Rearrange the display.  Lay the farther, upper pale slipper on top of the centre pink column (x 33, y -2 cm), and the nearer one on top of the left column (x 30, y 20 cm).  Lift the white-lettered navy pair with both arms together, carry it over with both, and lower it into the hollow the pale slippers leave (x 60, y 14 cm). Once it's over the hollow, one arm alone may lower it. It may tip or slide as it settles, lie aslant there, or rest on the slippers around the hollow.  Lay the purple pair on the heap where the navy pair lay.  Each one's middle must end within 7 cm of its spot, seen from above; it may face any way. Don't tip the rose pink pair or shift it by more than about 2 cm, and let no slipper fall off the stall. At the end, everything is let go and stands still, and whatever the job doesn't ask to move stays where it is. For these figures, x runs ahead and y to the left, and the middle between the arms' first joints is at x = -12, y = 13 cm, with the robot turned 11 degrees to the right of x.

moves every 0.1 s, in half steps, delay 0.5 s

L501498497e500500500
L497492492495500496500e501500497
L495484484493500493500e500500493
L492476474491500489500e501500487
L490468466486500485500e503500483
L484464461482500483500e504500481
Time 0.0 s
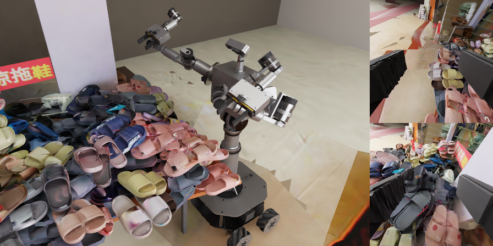C535 R432655687424537446436478574072e439673745 L539655476427541446434479572072e539665525

L475460454481502482500e503500476
L467458450481506479500e506498472
L459458448480508477500e508496468
L448460446479510475500e510498465
L437468444481514474500e511498462
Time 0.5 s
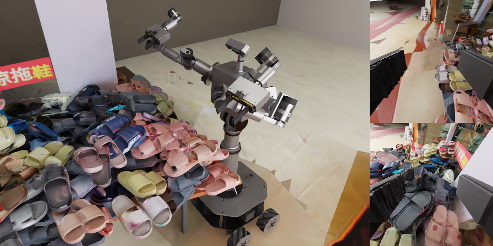C535 R432655687424537446436478574072e439673745 L538648469431542441433493574072e540664522

L425478444485518474500e512498461
L413490445488520474500e516498458
L407506449492524477500e516502458
L399524452496528479500e518502455
L398540457502530482500e521502455
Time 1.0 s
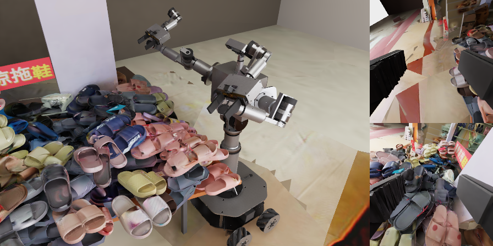C535 R432655687424537446436478574072e439673745 L527636455436544437440521577072e542664513

L399558466508530483500e522502457
L403574476513532487500e524504456
L406586485519532490500e526504456
L415596494524530493500e527502458
L426602503531528496500e527506458
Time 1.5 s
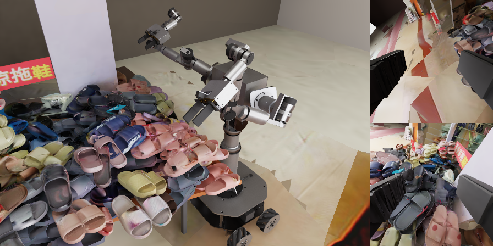C535 R432655687424537446436478574072e439673745 L502637440433553448465540585072e547664501

L438604515535524499500e530504459
L448602522539520501500e530506461
L457596526543516503500e531504463
L468586531544512505500e532504465
L477576534545508506500e531506467
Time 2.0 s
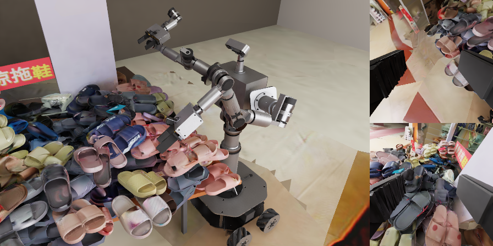C535 R432655687424537446436478574072e439673745 L477659435428566479496526596072e554665489

L483570533546504508500e530508469
L490564525545500506500e527506472
L494552523542498506500e527506472
L495542522541496504500e527506472
L495532522539494505500e527506475
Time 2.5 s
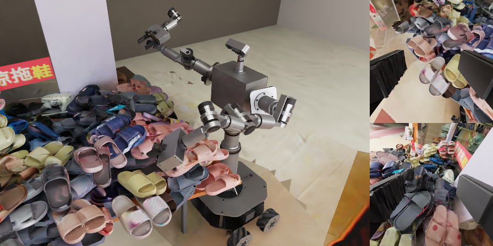C535 R432655687424537446436478574072e439673745 L464684442424563517513488598072e563666478

L495526522536494507500e524504482
L500526514531494503500e517506486
L499520510526494502500e514506488
L498516508518494502500e512500492
L500510507513496501500e508498494
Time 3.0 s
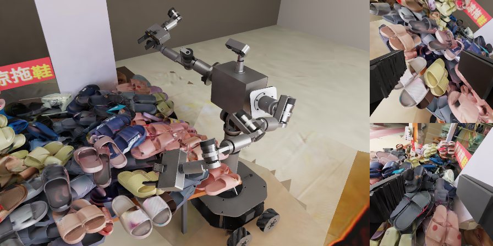C535 R432655687424537446436478574072e439673745 L463701448420545540511446583072e571668470

L499504506507498500500e503502498
L496502505e498502501
L494500506
L496500505
L496500505
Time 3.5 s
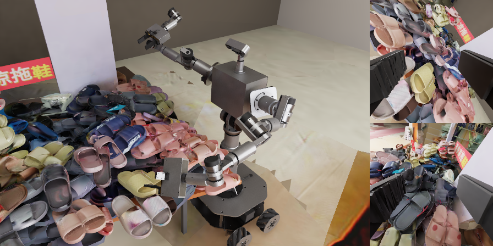C535 R432655687424537446436478574072e439673745 L463706449417535543509431572072e575669467

L496500505
L498500504
hold
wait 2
L493508512504500499500e495500503
L480528542514498493500e486494512
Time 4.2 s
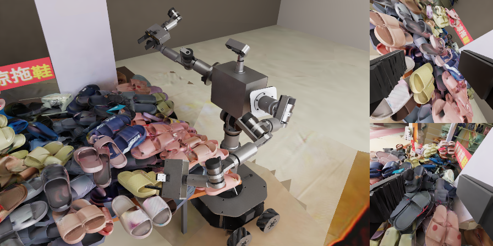C535 R432655687424537446436478574072e439673745 L464706449416533543508429570072e576669467

L469558576525496483500e475484521
L467580596532492476500e465480530
L475600600534488468500e462476537
L493610591532482465500e464474540
L510608570526478466500e469472540
L517586548519480471500e476478533
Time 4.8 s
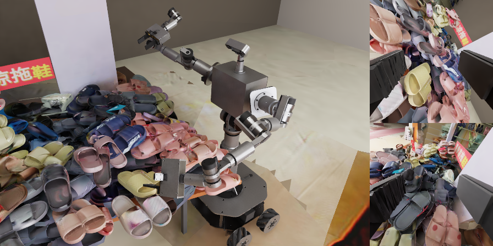C535 R432655687424537446436478574072e439673745 L460710456417533545504424564072e574667469

L515552523510488482500e486488519
L507518510503496493500e496496508
L501504502
hold
hold
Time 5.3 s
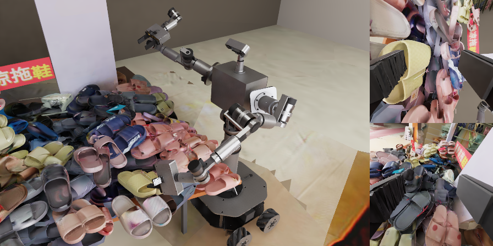C535 R432655687424537446436478574072e439673745 L457737477420544542472412538072e565662478

hold
L498506504500500500461
L495514503500500500461
L493518504500502500486
L493518504
L496518505
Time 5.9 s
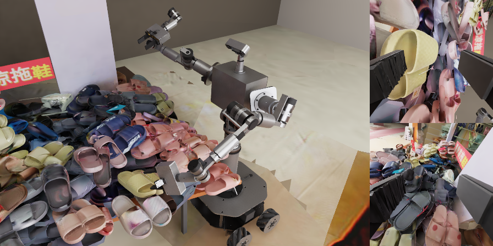C535 R432655687424537446436478574072e439673745 L459741479421547540465413534072e563661480

L496518505
L493516504
L493516504
L493518504
L493518504
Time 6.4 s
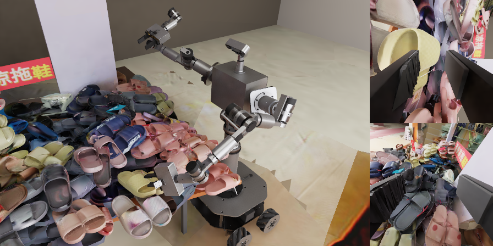C535 R432655687424537446436478574072e439673745 L457744480421547541466413535034e562663480

L495516503
L495514503
L498508504
L495504503
L491504504
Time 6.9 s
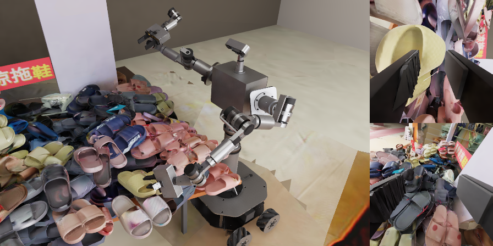C535 R432655687424537446436478574072e439673745 L455749481421547541466413535034e561667480

L492504506
L493504504
L493504504
L495504503
L495502503
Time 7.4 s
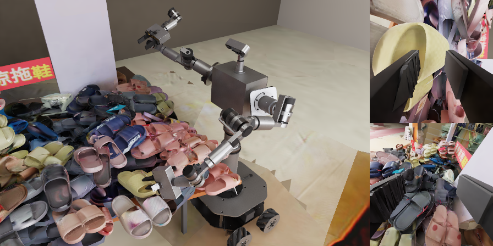C535 R432655687424537446436478574072e439673745 L453751482421547541466413535034e559670481

L495502503
L495502503
L497502502
L497502502
L497502502
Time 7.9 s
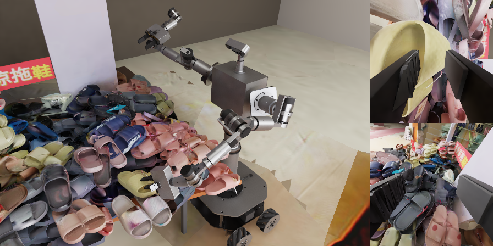C535 R432655687424537446436478574072e439673745 L451752484421547541466413535034e558671482

L497502502
L496502501
L497502502
L497502502
L497502502
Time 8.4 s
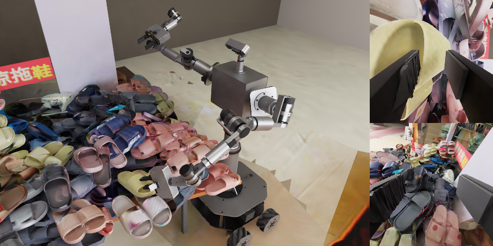C535 R432655687424537446436478574072e439673745 L450752484422547541466413535034e557672482

L497502502
L497500502
L497500502
hold
hold
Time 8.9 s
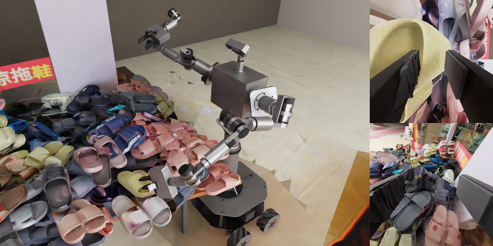C535 R432655687424537446436478574072e439673745 L449753485421547541466413535034e557673483

hold
hold
L500500500501500502495
L500498500501500502495
L497496499501500502492
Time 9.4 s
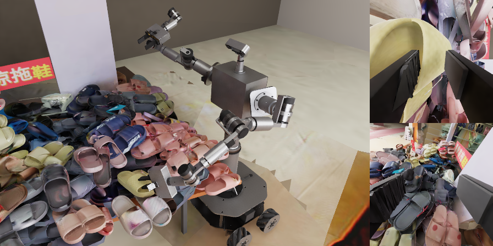C535 R432655687424537446436478574072e439673745 L449753485422547541466413535034e556674483

L497496502502500503495
L498496501504500507492
L497492502504500509495
L494490502505500511492
L493486504508500512495
L492480503507498514494
L491478504509500518495
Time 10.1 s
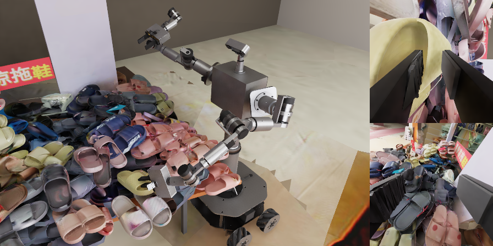C535 R432655687424537446436478574072e439673745 L448752486420544542469411533021e557675482

L489472505510500519495
L491470504510498519495
L492464503510500515495
L496464501506500513500
L517454493507502507500
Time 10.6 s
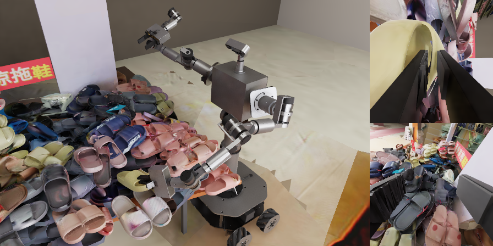C535 R432655687424537446436478574072e439673745 L446748487416532544479406529011e559679479

L539446486513506501500
L553432486513508501500
L564424491511508502500
L565420505507508503500
L564418518503508505500
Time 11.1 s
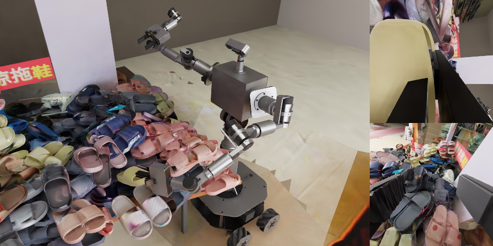C535 R432655687424537446436478574072e439673745 L445740488413517546492402521000e563682475

L559420535502508506500
L552422547502508506500
L545426561499508506500
L540428572497508507500
L533434569499506506500
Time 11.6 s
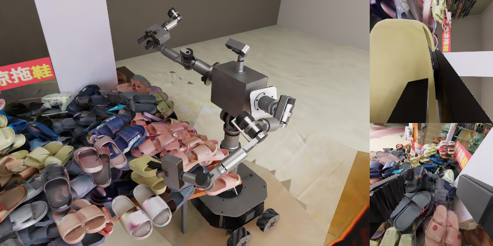C535 R432655687424537446436478574072e439673745 L461722488417512554494401512000e573667469

L531440566499506506500
L526454550499506506500
L519466536
L509482518
L502492506
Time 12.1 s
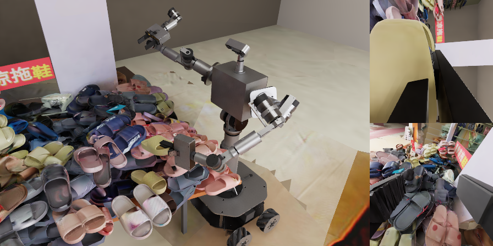C535 R432655687424537446436478574072e439673745 L474704503421509560499401513000e586650469

hold
hold
hold
L496496505e498500501
L490494521499500506500e489502502
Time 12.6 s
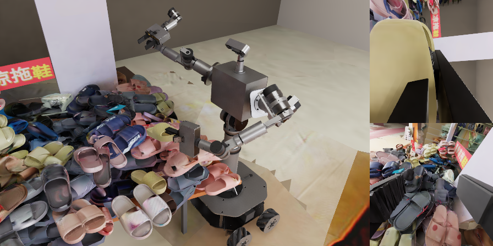C535 R432655687424537446436478574072e439673745 L479695514422507563501401513000e592643470

L482494545499500510500e481506503
L477498563499498510500e472510504
L477502578498498508500e468512506
L481508587499498506500e464516507
L487520593498500504500e459518508
L495528594496502501500e459520510
L501534593495502496500e462522508
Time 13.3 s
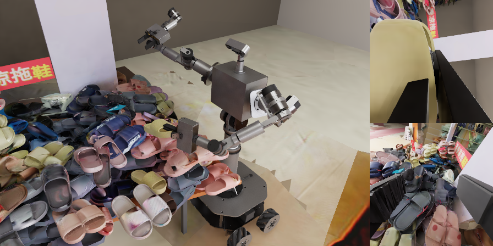C535 R432655687424537446436478574072e439673745 L476693520421503562507401514000e589644471

L511534589496504493500e467522508
L515530577496504493500e472518509
L514526558497504495500e478516507
L510516534e488510503
L505506511e496504501
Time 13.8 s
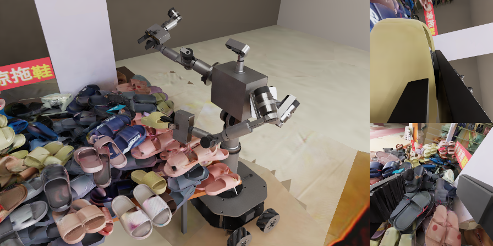C535 R432655687424537446436478574072e439673745 L472698543420502560511402518000e579648473

hold
hold
hold
hold
L502508499498500497500
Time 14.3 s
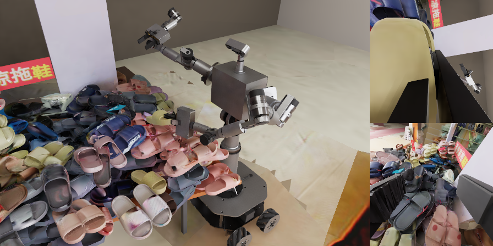C535 R432655687424537446436478574072e439673745 L475705558422508563507403521000e573652474

L503516498494500494500
L503516498494500494500
L502516496494500494500
L503514498495502496500
L503516498495500496500
L505518497494500494500
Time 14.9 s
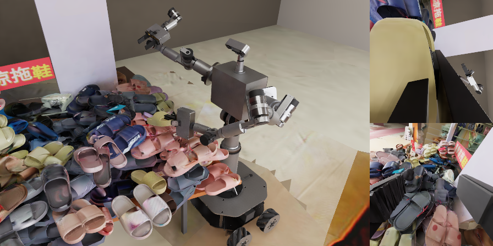C535 R432655687424537446436478574072e439673745 L475707558423511562505403523000e573652475

L505520497494500494500e506504494
L504518495494500494500e504506492
L504516495495500496500
L503516498495500496500
L503518498494500494500
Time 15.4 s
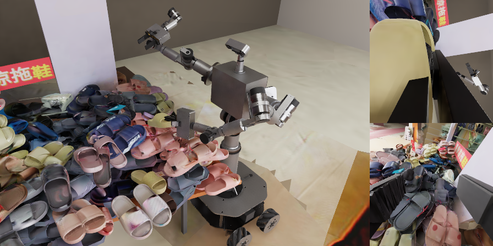C535 R432655687424537446436478574072e439673745 L476709558423517562502404528000e574650475

L503516498495500496500
L503514498495502496500
L503514498495502496500
L503512498
L502512496498500497500e503508493
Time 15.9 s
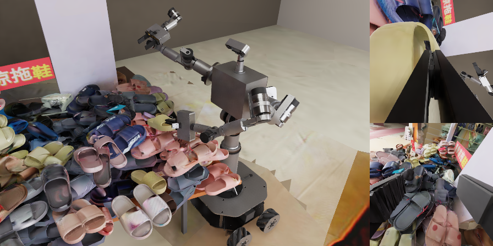C535 R432655687424537446436478574072e439673745 L476713557424522561498405532001e574650475

L502512496497500495506
L502510499
L502510499496500498500
L502508499
L502506499
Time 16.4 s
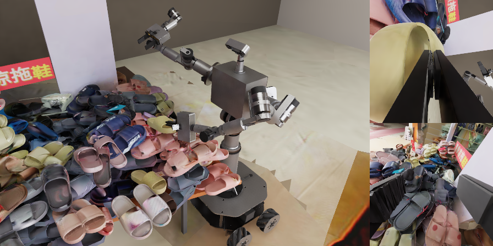C535 R432655687424537446436478574072e439673745 L477716556425527561496407536003e574649475

L502508499499500498506
L502508499
L502506499498500497500e504510492
L502506499e505510489
L502504499
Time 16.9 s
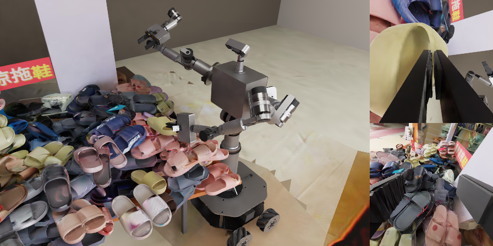C535 R432655687424537446436478574072e439673745 L477718556426529560494408538004e574650475

L501506497497500499500
L502506499
L502506499
L502506499498500497500
L502506499
